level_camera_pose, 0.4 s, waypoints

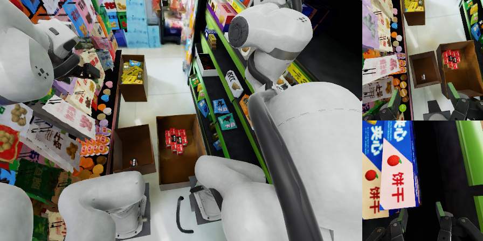R 422 166 595, 79 0 62, 0 -100 0, 57. L -323 371 402, -7 87 48, 99 0 15, 88. Camera 259, 6 83 56, 100 -7 0
R606541399579500562500400500057 L419593351493587548599500515088

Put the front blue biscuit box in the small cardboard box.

R597545395591500540500400500065
